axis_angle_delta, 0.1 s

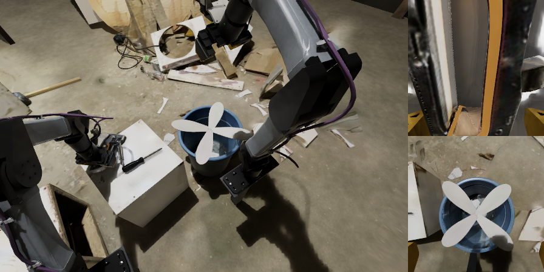R 280 -328 367, 46 0 -89, -2 -100 -1, 93. L 372 154 15, -2 0 -100, -64 -77 1, 69. Camera -124 1 697, 45 -31 -84, -57 -82 -1

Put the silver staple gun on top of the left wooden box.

left position: 0.2 0.1 0.0; rotation: -0.45 -0.87 0.19 0.7; gripper: 2.8
